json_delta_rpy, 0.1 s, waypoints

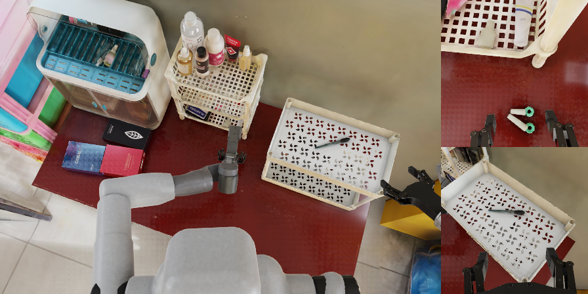R 257 -432 470, 73 32 -60, 39 -92 -1, 72. L 459 -45 53, 57 -10 -82, -18 -98 0, 61. Camera 64 -11 1344, 31 1 -95, -2 -100 -1

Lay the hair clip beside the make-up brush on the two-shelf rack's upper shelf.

{"left": {"position": {"x": -2.0, "y": -1.6, "z": -1.8}, "rotation": {"roll": -0.1, "pitch": 0.1, "yaw": -0.2}, "grip": 0.86}}
